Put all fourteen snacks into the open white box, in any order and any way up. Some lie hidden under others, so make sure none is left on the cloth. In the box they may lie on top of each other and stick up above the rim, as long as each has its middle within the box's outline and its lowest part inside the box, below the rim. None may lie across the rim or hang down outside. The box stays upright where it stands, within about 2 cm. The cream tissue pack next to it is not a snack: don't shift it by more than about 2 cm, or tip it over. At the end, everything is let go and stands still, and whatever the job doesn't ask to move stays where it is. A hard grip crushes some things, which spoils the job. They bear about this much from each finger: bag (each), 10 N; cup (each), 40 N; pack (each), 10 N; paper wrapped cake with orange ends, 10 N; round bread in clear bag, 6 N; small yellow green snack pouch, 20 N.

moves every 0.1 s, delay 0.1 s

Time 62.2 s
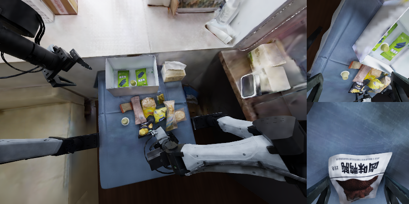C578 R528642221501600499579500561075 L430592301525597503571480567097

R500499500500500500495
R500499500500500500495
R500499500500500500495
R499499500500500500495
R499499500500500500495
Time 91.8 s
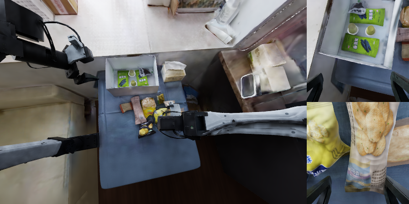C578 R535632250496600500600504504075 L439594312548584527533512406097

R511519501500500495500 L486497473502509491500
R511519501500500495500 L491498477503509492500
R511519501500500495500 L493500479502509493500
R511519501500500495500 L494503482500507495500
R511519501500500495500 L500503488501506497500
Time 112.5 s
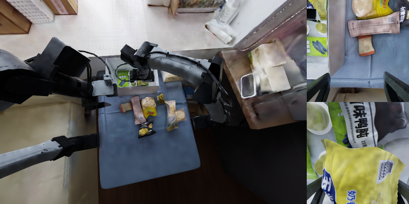C578 R491633315489599506599510511089 L459600280527596507517502402076

L520523491497495516500
R499491500 L516529494497495516500
R499483500 L513533498498495515500
R497478501 L510530500499496513500
R495466503503497504500 L506525502500497510500
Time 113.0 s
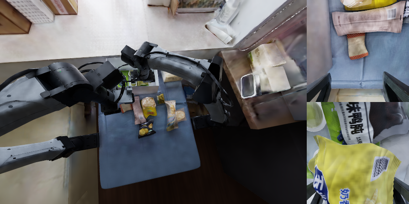C578 R493632314491600504599508511089 L466612274507600499519498402074

R497457503505494505500 L504520504501498507500
R498454503505493506500 L504516505502498505500
R500446504507490508508 L503512503501499504500
R502439504509489510508 L501509502501500503500
R504436504510488511500 L501506502
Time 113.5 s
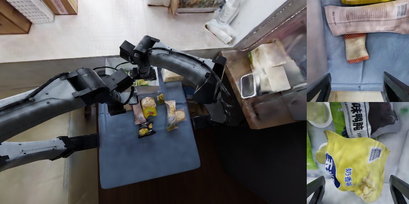C578 R493625314491599505598508516095 L467618274500600498521498402074

R507442503509489509500 L501506502
R507460503507492506500 L500506502
R508471503505494504500 L500506502
R509474502505495503500 L500505501
R508471503505495504500 L500503500
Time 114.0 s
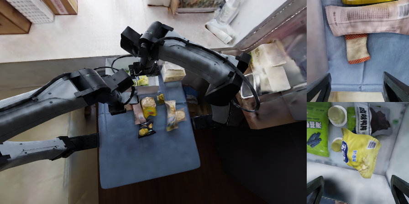C578 R495614313484598508596513526097 L467619275499600499521499402074

R507466503506496506500
R507466504506496506500
R507468503505496505500
R507470503505496505500
R507473502505497504500
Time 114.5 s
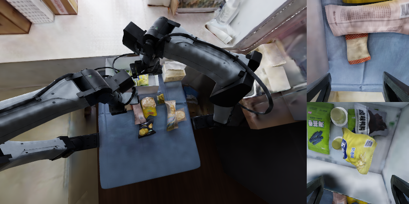C578 R497610314482598510594515529097 L467620275498600499521500402074

R506474502504497504500
R504475503504498504500
R503477503504498504500
R503477503504499504500
R503477502504499504500
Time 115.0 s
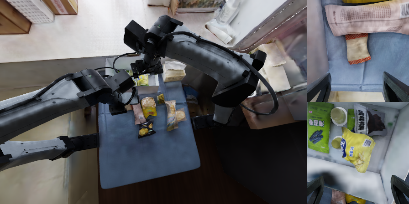C578 R498609314482598510594514531097 L467620275498600499521500402074

R503477502504499504500
R503480502504499504500
R502488502502499502500
R501497502
R500503502
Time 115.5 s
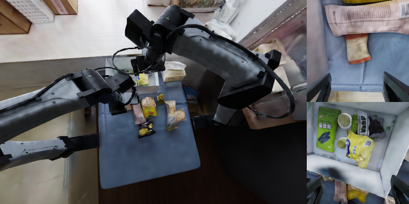C578 R498602314477596513593518532097 L467620275498600499521500402074

R500504501
R499504501
R499503501
R499503501
R499503501
R498503501
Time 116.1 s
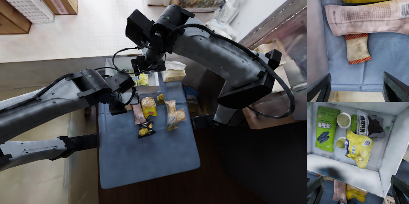C578 R499602314477597513593517532097 L467620275498600499521500402074

R498503501
R499503501
R499503501
hold
hold
hold
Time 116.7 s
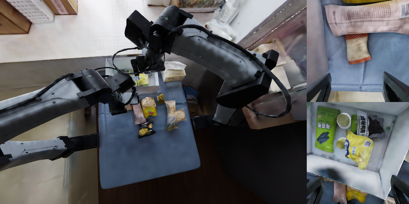C578 R498603314478597513593517532097 L467620275498600499521500402074

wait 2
R511496499503501500500 L501514500500499500500
R522492498504503499500 L502528500
R537487495507505498500 L501534498499498501500
R543475496511507500500 L499532497498497501500
R547469496514508501500 L500529498499497500500
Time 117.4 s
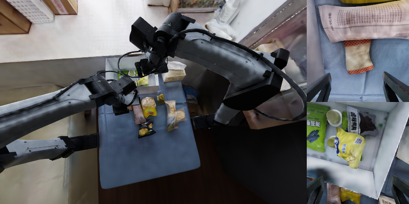C578 R504605314482597516594512531097 L468629275499600500522500402074

R534476498510506501500 L500517498
R534482498510507500500 L499515498
R538488498510508499500 L501516499
R543487496510508498500 L500518498
R539482497510507500500 L499518497
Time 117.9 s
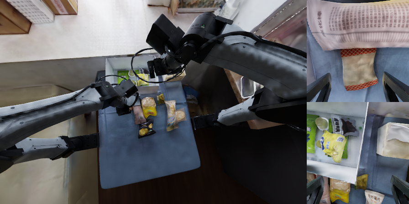C578 R518598312484594530596508527097 L468638276499600500524500403074

R535482498509506501500 L500515498
R525489498506505501500 L500509499
R516495499504504500500 L499504498
R509499499502503500500
R507500498
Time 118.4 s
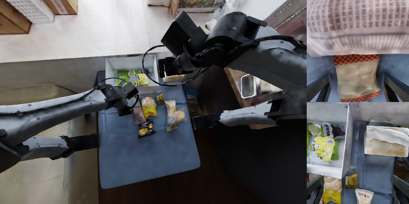C578 R527593312486591539597505523097 L468642275498600499524500403074

R506500497
R506500497
R505499497
R503497498
R501497499 L501499500500500500495
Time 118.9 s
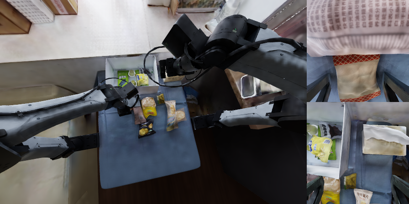C578 R529593312487591539598505521097 L468642275499600499524500403074

L501499500500500500495
L501499500500500500495
L501499500500500500495
L501499500500500500495
L501499500500500500495
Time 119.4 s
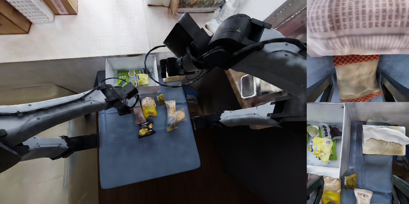C578 R529592312487591540598506520097 L468642275499600499524500403065

L501499500500500500495
L500499501500500500495
L500499501500500500495
L500499501500500500495
L500499501500500500495
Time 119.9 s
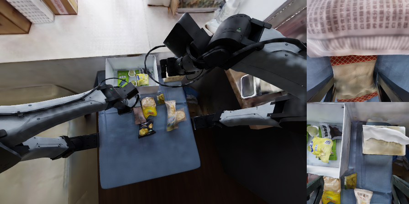C578 R529592312487591540598506520097 L468642275499600499524499403056

L501499502500500500495
L501499502500500499495
L501499502501500499495
L501499502500500499495
L500499501500500500495
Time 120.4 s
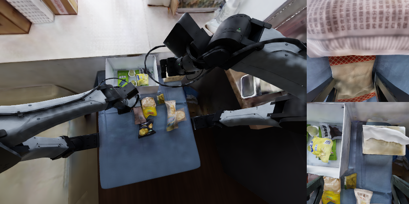C578 R529592312487591540598506520097 L468642275499600499524499403052

L497493501500500500509
L494487501
L494472501
L497458503
L503460508504501495500
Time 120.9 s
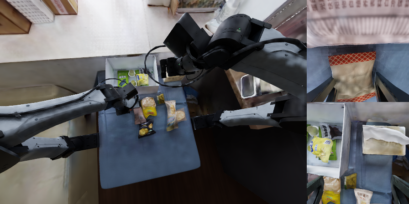C578 R529592312487591540598506520097 L465640272495600495524497403052

L506457510505501494500
L501458506503501497500
L501457506503501497500
L503460508504500496500
L502466507504500496500
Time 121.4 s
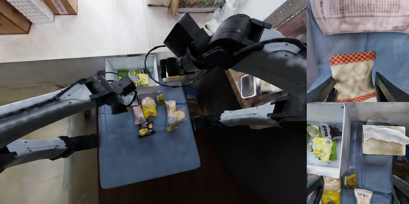C578 R529592312487591540598506520097 L466626273496600496524497403052

L501471506504500497500
L500475505504500497500
L500477505504500497500
L499478505504500497500
L499479505503500497500
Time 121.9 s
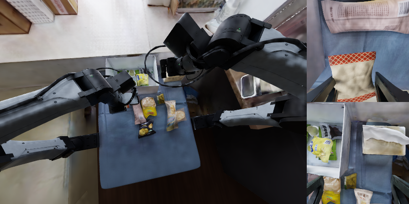C578 R529592312487591540598506520097 L467619274496600497524498403052

L499479505504500497500
L499479505504501497500
L499481505504501497500
L499484505503501497500
L498486504503500498500
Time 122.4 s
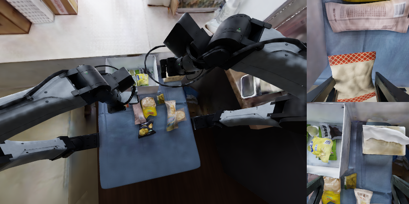C578 R529592312487591540598506520097 L467616274497600497524498403052

L498488504503500498500
L499489504503500498500
L499489504503500497500
L499490504503500498500
L499493503
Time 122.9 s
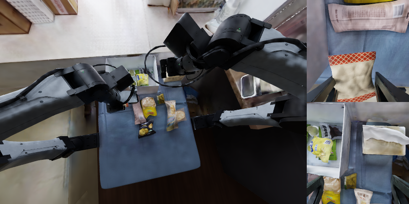C578 R529592312487591540598506520097 L467614274498600498524499403052

L499497501
hold
hold
L498492506
L497483512501501501500
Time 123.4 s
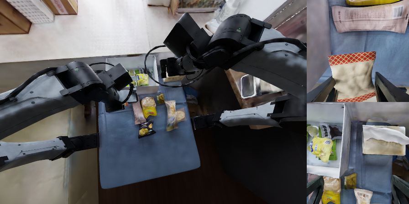C578 R529592312487591540598506520097 L466612275498600499524499403052

L497480526502502501500
L496486535502503501500
L495494538500504503500
L494502539499505505500
L495504541500506504500
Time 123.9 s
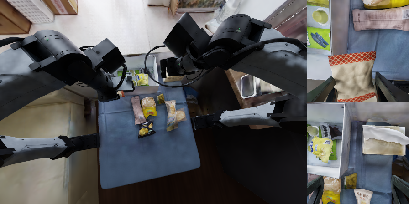C578 R529592312487591540598506520097 L464602286499600503524503403052

L494504543500506504500
L495507529499505504500
L496509530501505503500
L496510533501505503500
L494510542502505503500
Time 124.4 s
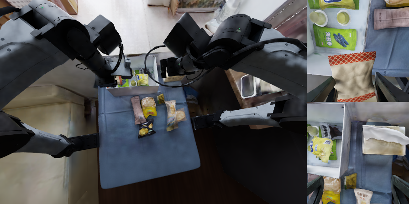C578 R529592312487591540598506520097 L462599301498600507519507402052

L495512530500504503500
L495517529500505504500
L496520532500505504500
L495523540501505504500
L495523528499503504500
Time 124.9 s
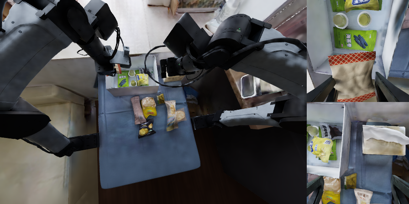C578 R529592312487591540598506520097 L459600316498599513515513402052

L496532521498503504500
L498539519498504504500
L498548522498504504500
L496559514494502506500
L495566504491502507500
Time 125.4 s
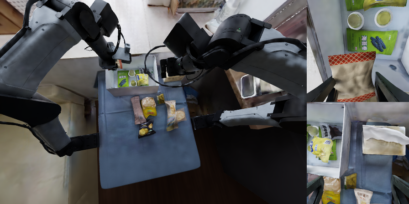C578 R529592312487591540598506520097 L458607326496599517511517402052

L497562498490501506500
L497559496491501505500
L498557495491500505500
L497553494492500504500
L497550494493500504500
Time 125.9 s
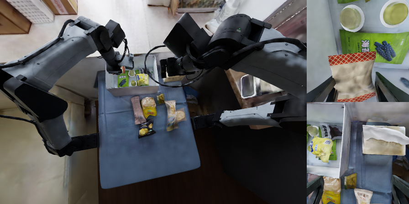C578 R529592312487591540598506520097 L457622328492599512509513401052

R502506490498500499495 L497539493494500503500
R504510480496501499495 L497530493494500503500
R508517468493503497495 L497526494495500503500
R510517459491504496495 L497525494495499503500
R511514456490505497495 L497525494495499503500
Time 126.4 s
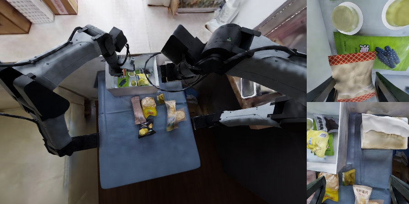C578 R530597306491593535598502520090 L457627328491599511509511401052

R511513457490507498495 L497525494495500503519
R511514456489508497495 L498521494495500502519
R511515456488508496495 L499513496497500501509
R508510468491507498495 L500504499
R509512467491507498495
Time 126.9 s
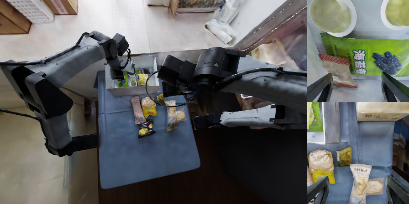C578 R533604290499597523599497515081 L457633326489599506509507401070

R511515463490507496495
R513517456488507494495
R509511467491507496495
R509513467491507496495 L500492500
R511516463491507495500 L500483500
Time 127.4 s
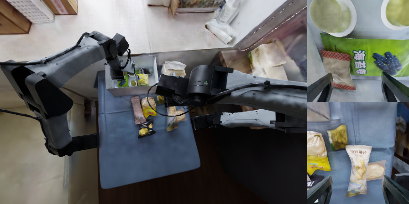C578 R535609278506599512599493509072 L457633326489599506509507401070

R512518460491506494500 L501478501
R511515466492506495500 L502464504503497496500
R510512473493506496500 L501455504505494493500
R509510477495505496500 L501451503506492490500
R507507484496503497500 L500443501508490487500
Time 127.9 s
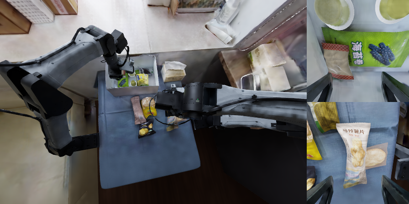C578 R538614266511599503599488505070 L455629325488599504511505401070

R505505490497502498500 L501437499509489485500
R505504495498502498500 L500440495508490486500
R505503495 L499453492505491488500
R504503496 L498466489502493490528
R504503496 L498473489501494492528
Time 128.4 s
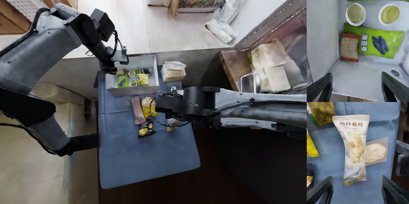C578 R539615263512599501599488503070 L454613326500599512522512403077

R504503496 L498474489501495493513
R503502497 L499473490502496494500
R501501499 L498473491502496494500
L498474491502497494500
L497475491501497494500
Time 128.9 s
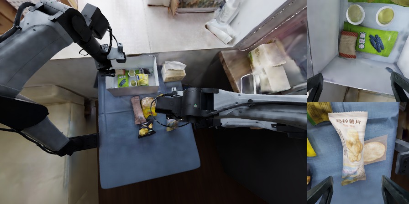C578 R539616262513599500599487503070 L453609324504599512527511404097

L498476491501497494500
L500478492502497495500
L501480493502498496500
L501481493502498496500
L501482494502499496500
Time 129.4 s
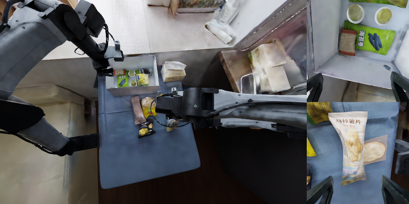C578 R539616262513599500599487503070 L451607324505599512529510405097

L501482494502499496500
L501482494501499496500
L501484496502499497500
L501491498
L501496500
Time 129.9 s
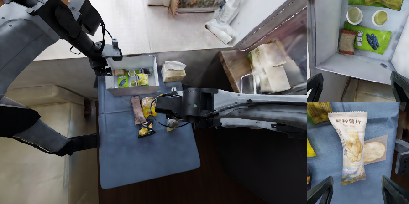C578 R539616262514599500599486503070 L452603322508599513530510405097

hold
hold
hold
R499512500500499502500 L497499497499496499500
R498526500500499503500 L493498494499492499500
R500537500 L489495490499486498500
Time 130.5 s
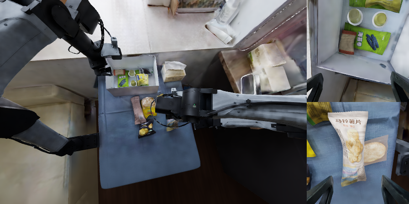C578 R539618262513599500599487503070 L451603322509599513532510406097

R502541500 L486493487499481497500
R503528500 L491494492500485497500
R504523500 L492495494500483496500
R501522500 L491497494500480496500
R501523500 L489497491499477495500
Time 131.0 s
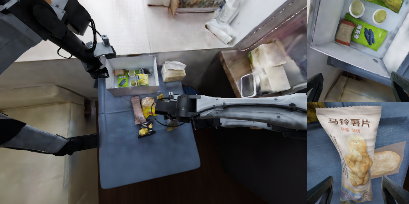C578 R539631263512599500599488503070 L447600317509599513550507414097

R503520500 L489495491499475495500
R502511500 L490495492499475495500
R501506500 L490496493499474495500
R500503500 L490497493499474494500
R500502500 L490497493499474494500
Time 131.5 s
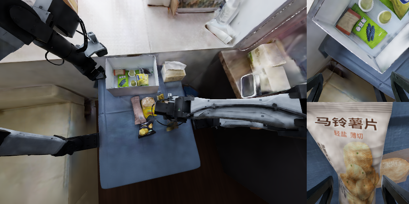C578 R540637262513599500599487503070 L442598312510598514574502433097

L490496492499474494500
L490496492498474495500
L489497492498474495500
L489498492498474495500
R499500500500499501495 L488498491498474494500
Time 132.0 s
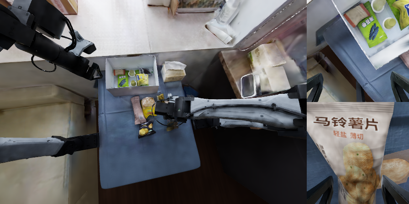C578 R540637262512599500599488503070 L437595307512598516592495460097

R499500501500499501495 L488497491498474494500
R500499501500500500495 L488496491498475494500
R500499500500500500495 L488496491498476495500
R499499500500500500495 L489498492498480496500
R499499500500500501495 L490499492498484497500
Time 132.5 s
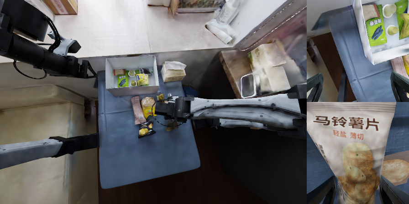C578 R540637262512599500599488504061 L432592303514597518599488491097

R499499500500500501495 L493502495498490498500
R500499500500500500495 L496504497498494500500
R500499500500500500495 L498505499498497501500
R499499500500500501495 L499505499
R499499500500500501495 L499505499
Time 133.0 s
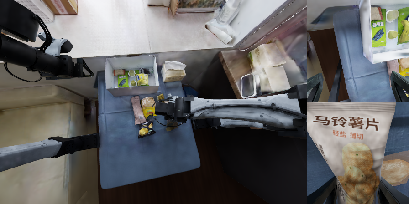C578 R540637262512599500599488504056 L430591301514597519599485502097

R500499500500500500495 L499505499
R500499500500500500508 L499505499
R499492500 L499504500
R499485500 L499504500
R497470501 L499503501
